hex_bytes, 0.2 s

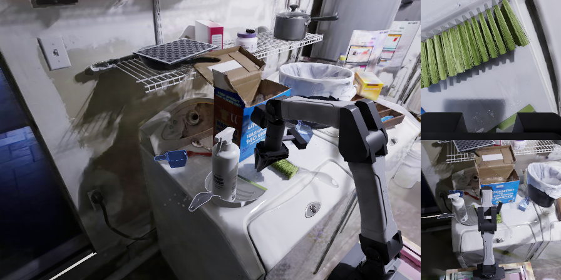R 176 569 646, 2 100 2, 21 1 -98, 17. Camera 610, 1 57 82, 100 -1 0

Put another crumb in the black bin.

7FA7FF816800800800C43
